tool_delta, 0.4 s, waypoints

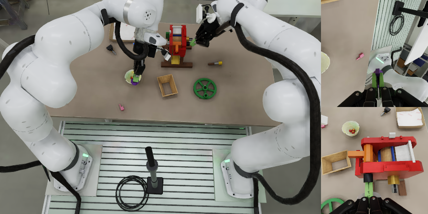R 159 896 691, -64 77 -5, 1 7 100, 0. L -97 900 506, -24 73 -64, 23 -60 -77, 7. Camera 1076, 1 92 38, 100 -1 0

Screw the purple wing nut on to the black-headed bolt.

R500500500500500500501 L497521468469502457493
